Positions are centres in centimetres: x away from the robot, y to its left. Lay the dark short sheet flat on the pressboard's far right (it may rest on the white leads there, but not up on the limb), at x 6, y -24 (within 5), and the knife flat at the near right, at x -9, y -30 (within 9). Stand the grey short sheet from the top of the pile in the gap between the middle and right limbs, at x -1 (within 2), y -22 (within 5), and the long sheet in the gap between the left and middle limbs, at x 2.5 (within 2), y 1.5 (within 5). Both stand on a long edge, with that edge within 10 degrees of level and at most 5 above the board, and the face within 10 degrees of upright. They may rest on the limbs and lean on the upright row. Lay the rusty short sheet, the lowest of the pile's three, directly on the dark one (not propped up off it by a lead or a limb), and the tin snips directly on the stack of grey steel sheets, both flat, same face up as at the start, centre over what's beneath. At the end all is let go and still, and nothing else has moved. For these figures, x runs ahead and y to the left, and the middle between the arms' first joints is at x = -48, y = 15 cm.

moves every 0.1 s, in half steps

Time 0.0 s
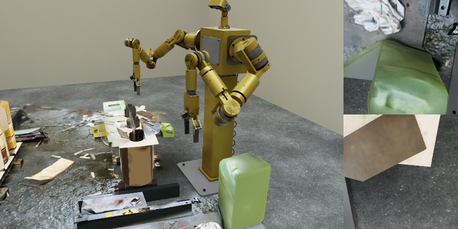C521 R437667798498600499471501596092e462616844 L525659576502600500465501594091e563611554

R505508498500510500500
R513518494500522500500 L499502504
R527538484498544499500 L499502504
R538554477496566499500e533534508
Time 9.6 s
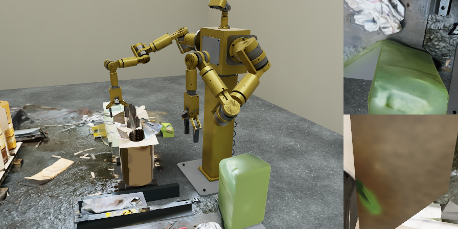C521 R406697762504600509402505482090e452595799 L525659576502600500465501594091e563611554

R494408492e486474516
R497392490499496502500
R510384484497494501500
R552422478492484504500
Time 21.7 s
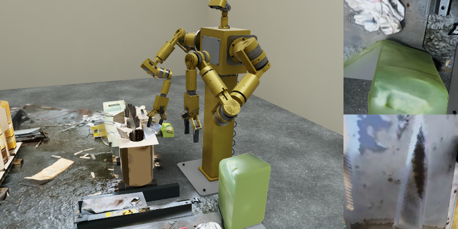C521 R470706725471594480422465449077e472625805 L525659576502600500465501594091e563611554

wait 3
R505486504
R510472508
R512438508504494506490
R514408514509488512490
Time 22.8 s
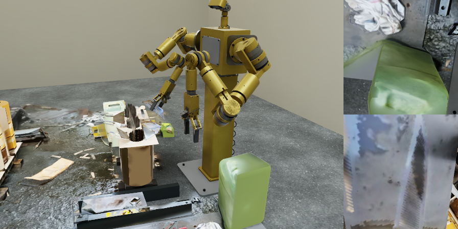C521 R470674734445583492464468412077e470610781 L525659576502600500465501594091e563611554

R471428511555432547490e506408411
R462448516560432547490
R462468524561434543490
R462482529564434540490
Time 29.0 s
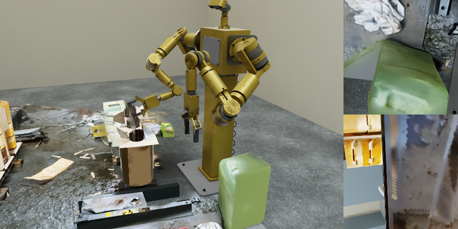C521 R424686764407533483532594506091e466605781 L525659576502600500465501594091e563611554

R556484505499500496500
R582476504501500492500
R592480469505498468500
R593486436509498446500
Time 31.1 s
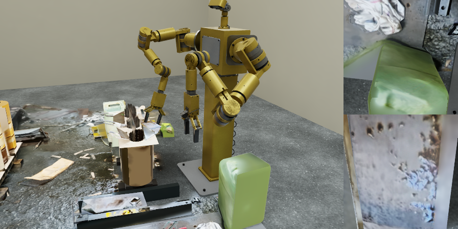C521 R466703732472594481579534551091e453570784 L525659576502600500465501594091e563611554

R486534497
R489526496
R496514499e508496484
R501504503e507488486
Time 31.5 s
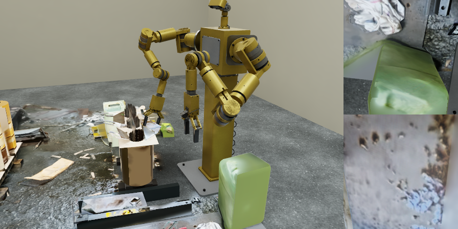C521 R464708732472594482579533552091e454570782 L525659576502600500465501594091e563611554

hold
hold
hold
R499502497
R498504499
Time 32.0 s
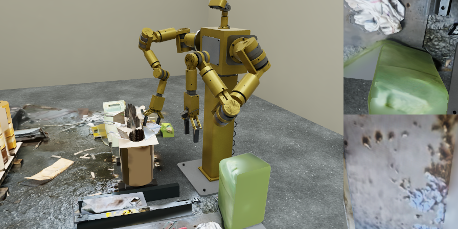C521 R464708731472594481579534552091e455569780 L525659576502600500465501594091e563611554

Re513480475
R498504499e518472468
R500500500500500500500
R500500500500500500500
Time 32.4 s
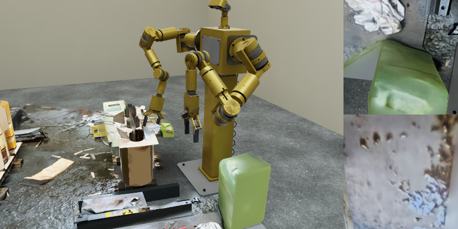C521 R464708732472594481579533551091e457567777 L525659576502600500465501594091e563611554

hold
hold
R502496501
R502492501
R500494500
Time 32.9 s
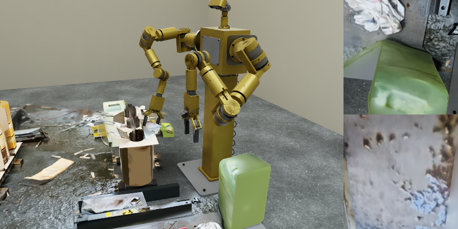C521 R464708732472594481579534552091e457566777 L525659576502600500465501594091e563611554

Re509486486
Re509488486
hold
hold
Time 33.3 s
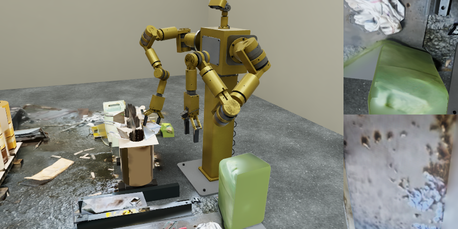C521 R464707732472594481579534552091e458564775 L525659576502600500465501594091e563611554

hold
R500500500500500500473
R500500500500500500473
R499500502500500500482
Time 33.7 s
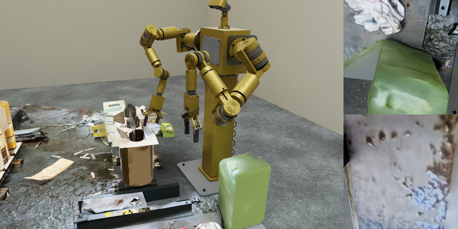C521 R464706731472594481579534551079e458563775 L525659576502600500465501594091e563611554

R499500502500500500486
R501498503500500500486
R499498502500500500486
hold
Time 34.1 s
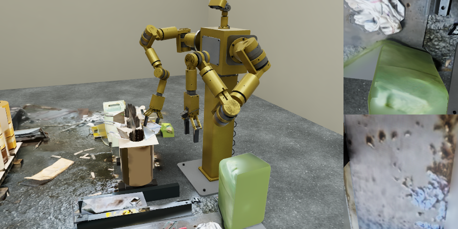C521 R464707731472594481579534552079e458563776 L525659576502600500465501594091e563611554

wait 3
R506486502
R509470505
R514436507493516502490e508446494
R518408509486530503490e509438499
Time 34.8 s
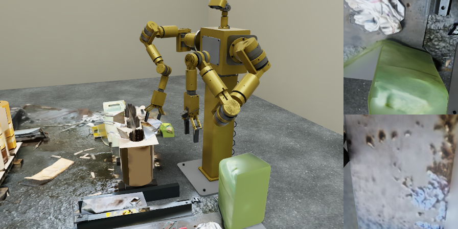C521 R467697734470593481583536542079e459558775 L525659576502600500465501594091e563611554

R514404497474554508490
R510414489461582507490
R515424488457586506490
R515428486456584505490e520548469
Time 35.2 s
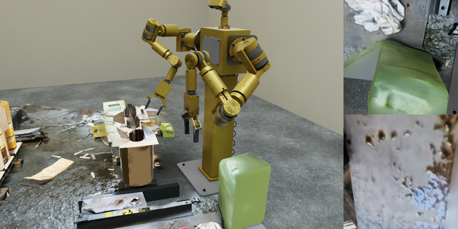C521 R466678733450584480586544474079e462557770 L525659576502600500465501594091e563611554

R512438485452582504490e518562473
R511450487447582500490
R503462486442578501490
R495470483437574503490
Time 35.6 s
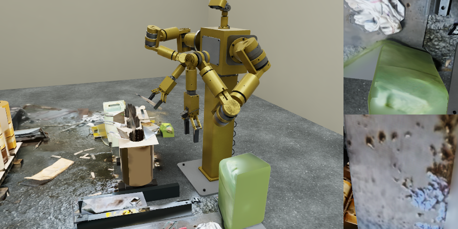C521 R465666731435574481548519414079e467570765 L525659576502600500465501594091e563611554

R491482484432568505490e526596488
R487490483430564507490e529608496
R485508488426564505490
R474510484425562507490
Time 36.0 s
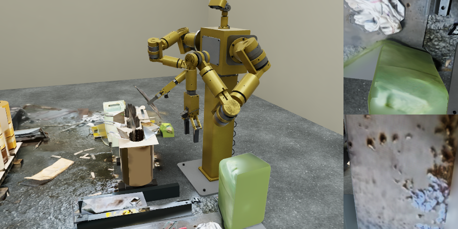C521 R459663726420557480499465406079e474589763 L525659576502600500465501594091e563611554

R457518483426560510490
R444524480426560512490
R426534480427556514490e536590525
R413542475431550516490e541588527
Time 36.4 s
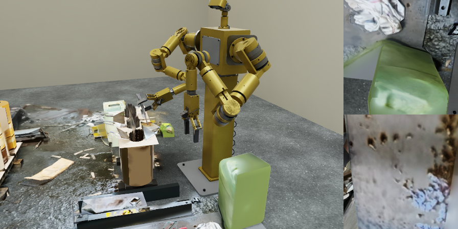C521 R447665720409539487474422443079e480604765 L525659576502600500465501594091e563611554

R426550493459534509490
R437544497483516505490
R455532496493508502490
R468522499
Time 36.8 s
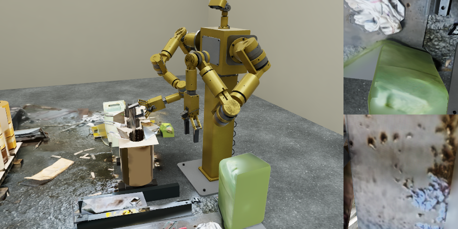C521 R432675718406533495470411465079e484612768 L525659576502600500465501594091e563611554

R485512499e500514513
R495502502e500514511
R501506504
hold
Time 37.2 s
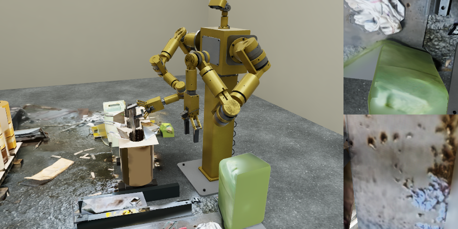C521 R431675718406533495470411466079e484614770 L525659576502600500465501594091e563611554

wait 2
R496500499
R496500499
R496500501
R494500500e500512511
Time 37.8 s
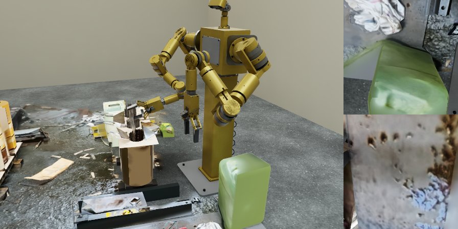C521 R430675718406533495470411465079e484614770 L525659576502600500465501594091e563611554

R494500500e500514513
R497504503
R500500500
R500500500
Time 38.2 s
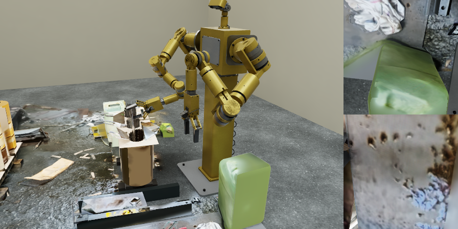C521 R430676717406534495470411466079e484615771 L525659576502600500465501594091e563611554

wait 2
R503506497
R509512493
R509516486499500502490
R509516480
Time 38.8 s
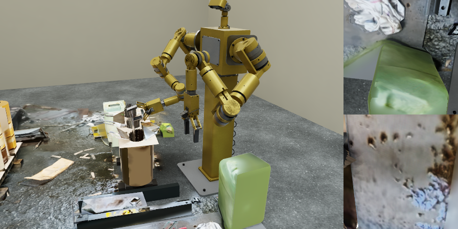C521 R430678716406532495471411466079e488616770 L525659576502600500465501594091e563611554

R510512472
R511508464498496499490e530514494
R512506460496496499490e529514497
R512512466497498497490
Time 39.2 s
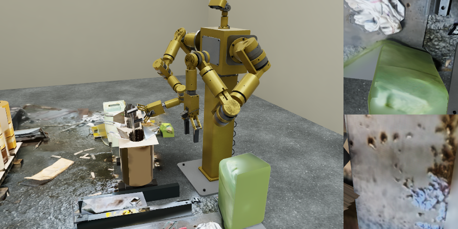C521 R432680708406533493472410466079e494618768 L525659576502600500465501594091e563611554

R512506460496496499490
R511502457496496499490
R512504460496496499490
R512506462494496500490e530508494
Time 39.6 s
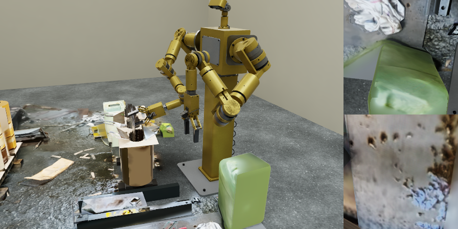C521 R434680699406532488472409468079e499618765 L525659576502600500465501594091e563611554

R508514477484496496490e512522515
R506528500477500492490
R499528510477502494490
R500524513479502494490
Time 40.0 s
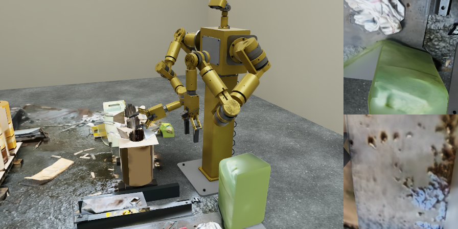C521 R435684698407534483469406484079e499622768 L525659576502600500465501594091e563611554

R500522511482502496490
R497520509484502496490e504524525
R500514506492502497490e507518517
R501510509
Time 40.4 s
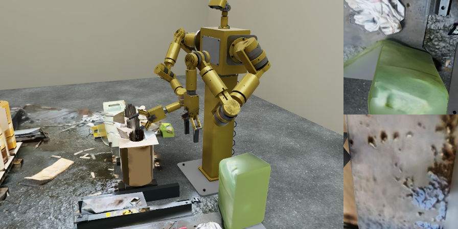C521 R435687699408534481467406493079e499625772 L525659576502600500465501594091e563611554

hold
hold
hold
R500500500500500500514
R501500498500500500513
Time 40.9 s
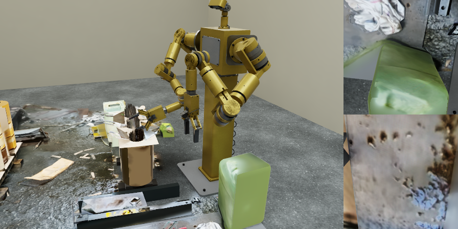C521 R435688699408534481467406493084e499625772 L525659576502600500465501594091e563611554

R500500500500500500511
hold
hold
hold
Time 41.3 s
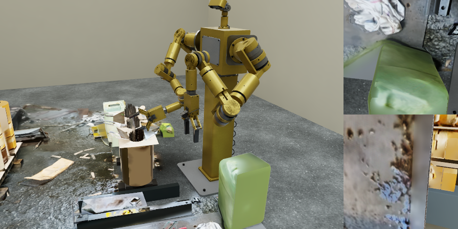C521 R435688699408534481467406493090e499625773 L525659576502600500465501594091e563611554

R516494504
R530488506
R562480518501500490500
R589472530504500482500
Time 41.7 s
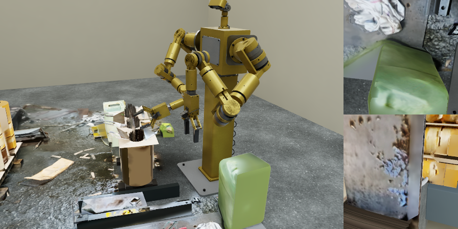C521 R444684702409538483462408492090e497626774 L525659576502600500465501594091e563611554

R580476543507500458500
R565484557510500436500e422488540
R539486558513496433500e415482548
R530502558515492433500
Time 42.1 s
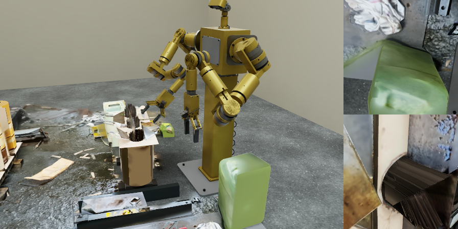C521 R461684714438577487425437480090e484624782 L525659576502600500465501594091e563611554

R521518554520484437500
R518530545521476442500
R513542541521472446500
R512548538521468448500
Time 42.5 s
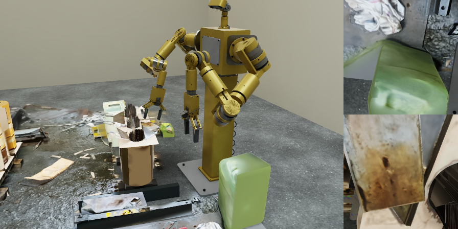C521 R468691722481598492414479454090e472620791 L525659576502600500465501594091e563611554

R503534529515480463500
R498520518509490480500
R502510507503496491500
hold
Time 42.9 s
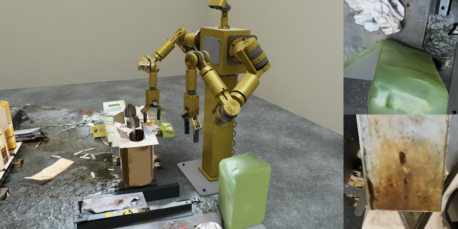C521 R468695725496600497416495446090e469618793 L525659576502600500465501594091e563611554

hold
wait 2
R501510498500498500500
R499522496
R501534496500498500500
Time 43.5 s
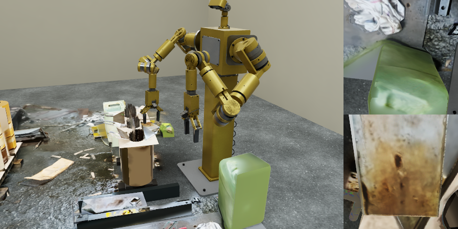C521 R467698724495600496416494446090e469618793 L525659576502600500465501594091e563611554

R503544497
R503538499
R502528501
R502514501
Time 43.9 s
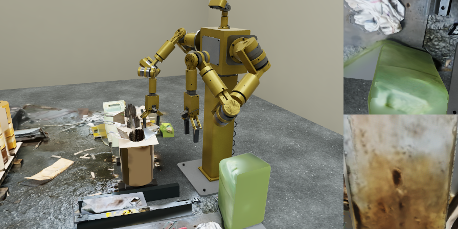C521 R467704724495600496416494446090e471620794 L525659576502600500465501594091e563611554

R501504503
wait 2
R503502499
R502504501
R500504500
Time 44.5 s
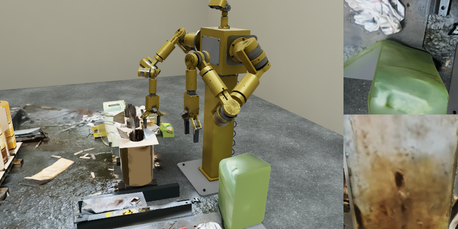C521 R468705724496600496416494446090e471621794 L525659576502600500465501594091e563611554

R500504500
R500504500
R500506500
R500506500
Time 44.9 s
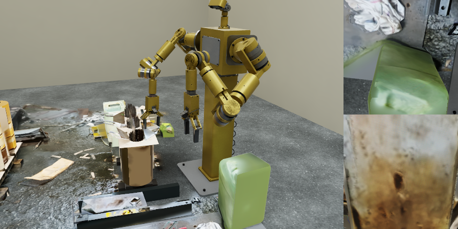C521 R467706724496600496416494446091e472621794 L525659576502600500465501594091e563611554

R500500500
R500500500
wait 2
R500496500
R500492500
R501494498
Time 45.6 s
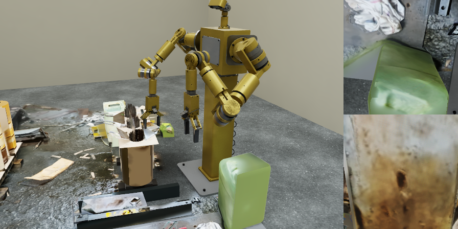C521 R468706725496600497416495445092e472621794 L525659576502600500465501594091e563611554

hold
hold
hold
R500500500500500500477
R500500500500500500477
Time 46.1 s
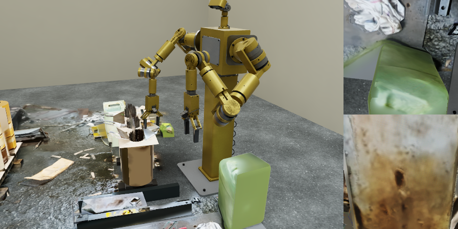C521 R467705724495600497416494446085e471621794 L525659576502600500465501594091e563611554

R499500502500500500484
R499502502500500500487
R500498500500500500487
R500500500500500500487
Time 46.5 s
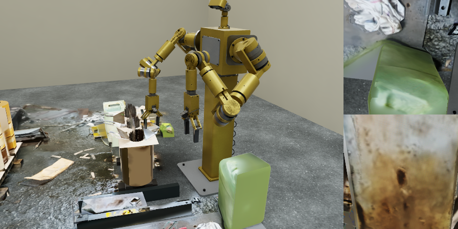C521 R467705724496600496416494445082e471620794 L525659576502600500465501594091e563611554

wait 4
R499484502
R502468501
R497434501500514500490
R493404502499530502490
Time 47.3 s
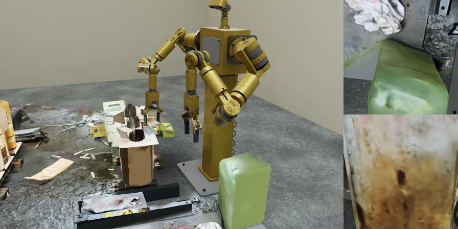C521 R468695726496600498412496453082e469618792 L525659576502600500465501594091e563611554

R480390501497554501490
R473388505497576501490
R452416517497590501490
R437444526497596501490
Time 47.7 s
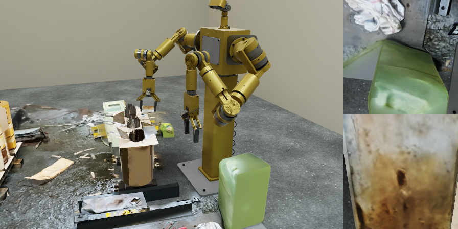C521 R461675729495600500401495512082e467613788 L525659576502600500465501594091e563611554

R431466539498598499490
R426478541498598499490
R424486545500600500490
R427488544500598500490
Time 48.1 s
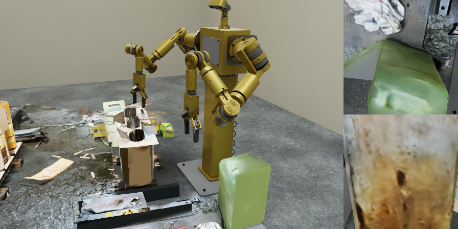C521 R446670737495600503431495572082e465611789 L525659576502600500465501594091e563611554

R428492542500598500490
R428496542499600502490e483486511
R428502540499600502490e483486511
R424504545501598503490
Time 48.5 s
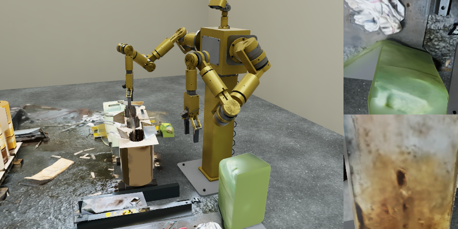C521 R429670748498600506511494599082e462609790 L525659576502600500465501594091e563611554

R428508542501598504490
R428510540501598504490
R431512539501598504490
R432512537501598503490
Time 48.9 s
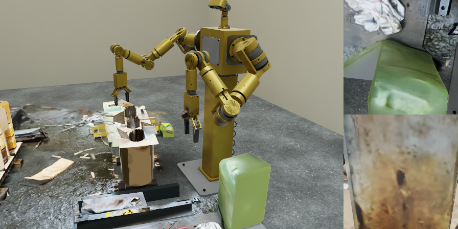C521 R415672756499600508572495570082e460606789 L525659576502600500465501594091e563611554

R442534532501588503490
R450554527501576504490
R480582514500544500490
R508602503499516497490
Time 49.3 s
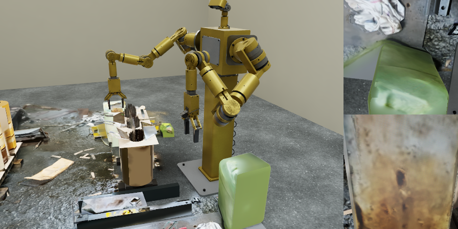C521 R403686761501600508598497521082e459603787 L525659576502600500465501594091e563611554

R512592502501508498490
R512574502
R510550501
R506534500
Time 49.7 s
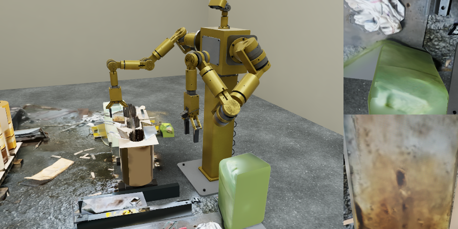C521 R405700761502600508598496519082e461607787 L525659576502600500465501594091e563611554

R504518499
R504504501
hold
hold
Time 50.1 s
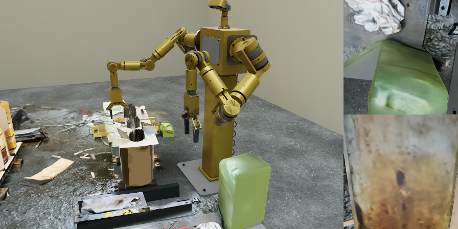C521 R406702762503600509598496519082e461607787 L525659576502600500465501594091e563611554

hold
hold
R500500500500500500514
R500500500500500500510
R500500500500500500509
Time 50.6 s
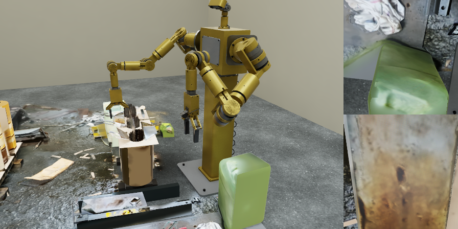C521 R406702762503600509598496519089e462608787 L525659576502600500465501594091e563611554

hold
hold
hold
R501488498 L499514502499500502466
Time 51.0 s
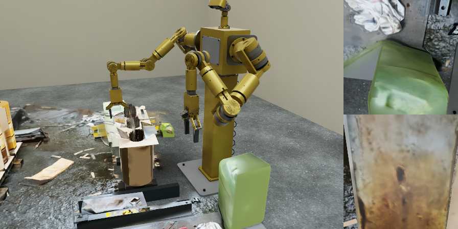C521 R406701762503600509598495519090e461607787 L524660577502600500465501594086e564611553

R499474497 L499528502499498504466
R498450495 L502560501498496506476e555512477
R496430494 L501586503499494508495e576520478
R494422494 L508612496497492509500
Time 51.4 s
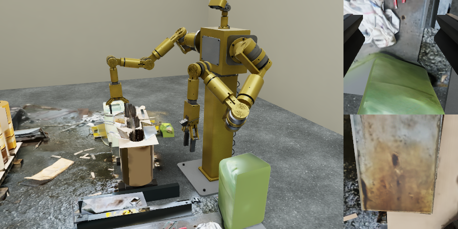C521 R407690761504600509598494519090e460605787 L521673577494600499461499592055e575615551

R493418491 L509632499497492509500
R491418490 L516642504497492509500
R491420490 L516644504497490509500
R494442492 L517646506499490510500
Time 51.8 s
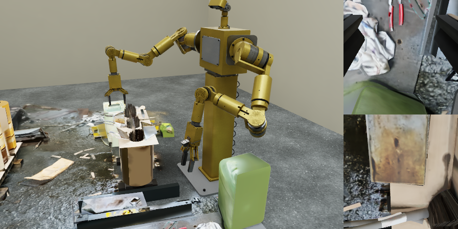C521 R406674759504600509598495519090e458598785 L519701577482598496455496589055e595624554

R496462494 L517646506499490510500
R497480497 L519646507499492510500e574542548
R496494499 L516644510499492510500e563542555
L517644512499490510500
